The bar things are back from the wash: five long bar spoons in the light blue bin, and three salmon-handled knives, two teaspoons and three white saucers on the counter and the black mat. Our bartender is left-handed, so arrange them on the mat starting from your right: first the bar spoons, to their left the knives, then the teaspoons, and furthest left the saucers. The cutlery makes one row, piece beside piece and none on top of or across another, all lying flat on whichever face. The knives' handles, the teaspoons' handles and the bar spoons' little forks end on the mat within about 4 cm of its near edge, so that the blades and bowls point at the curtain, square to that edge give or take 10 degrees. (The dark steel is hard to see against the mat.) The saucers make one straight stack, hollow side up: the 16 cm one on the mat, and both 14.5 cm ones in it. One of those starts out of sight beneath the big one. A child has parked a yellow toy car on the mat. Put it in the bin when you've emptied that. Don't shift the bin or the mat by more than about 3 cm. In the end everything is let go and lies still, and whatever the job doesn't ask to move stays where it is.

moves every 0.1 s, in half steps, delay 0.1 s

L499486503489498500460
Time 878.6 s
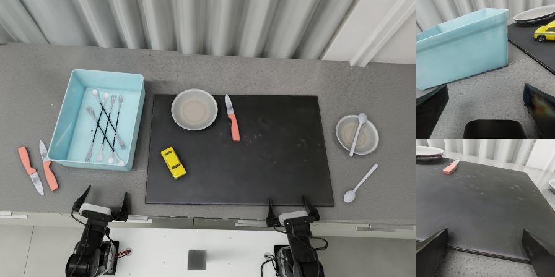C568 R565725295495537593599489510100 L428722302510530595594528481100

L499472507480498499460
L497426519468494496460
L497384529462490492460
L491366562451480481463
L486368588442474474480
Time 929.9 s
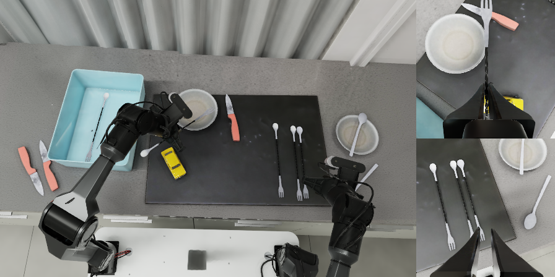C568 R587700302516586548594501466014 L486697339537590523550502414003

L673542448512574502498
L658554449510566503498
L648566451507558501498
L600584464498538505498
L556598473491522510498
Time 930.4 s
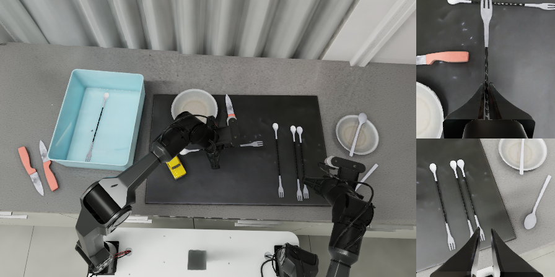C568 R587700302516586548594501466014 L519711329540591508503508400003

L523586482489510509498
L510572483489506509498
L507554480490504506498
L508540477491504504498
L508528477493504503498
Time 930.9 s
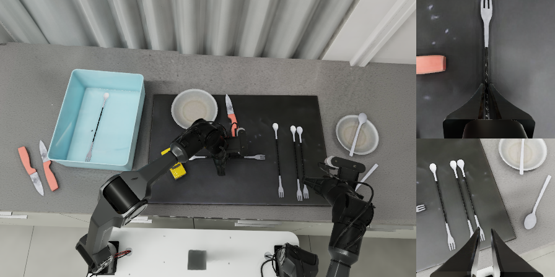C568 R587700302516586548594501466014 L521726329533594502500502400003

L507522475492504501498
L505520474493504503498
L506518476493504503498
L506518476493504503514
L506518476493504503513
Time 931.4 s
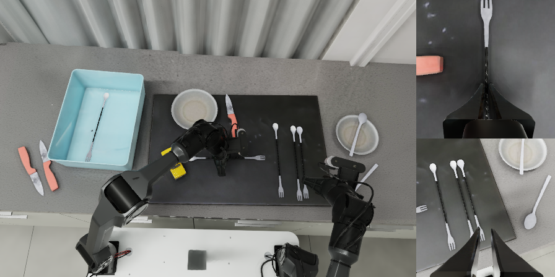C568 R587700302516586548594501466014 L522726328533594501500501400005

L504506477494504500508
L503498475496504500500
R487500505499488498510 L503482480499504496500
R473500509499476496510 L502468484502504495500
R437502521496442489505 L496438491506500489500
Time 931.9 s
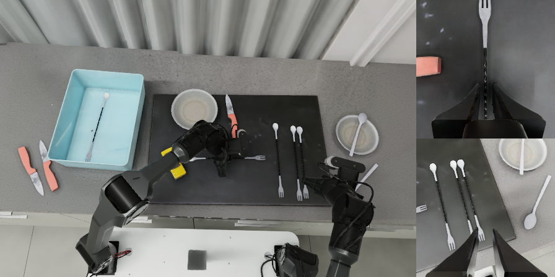C568 R586700302516586548595500469023 L522726328534594501499502400015

R405502532491412484500 L490408497513498484500
R378502539489390478500 L447412491507484491500
R366500541489380478500 L405430484499470498500
R358498542491376478500 L366448478493456503500
R352496540493376477500 L346456476490450506500
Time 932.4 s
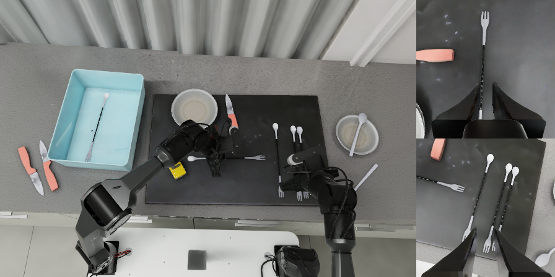C568 R567701309497589546594487532023 L513713326538592508508505400015

R347498538495376478500 L341458474493444503500
R343498538498376479500 L338460473494440500500
R351496532501384482500 L339464474497436499500
R360494526505394485500 L339468474499434496500
R395490512505422491500 L339474474502428495500
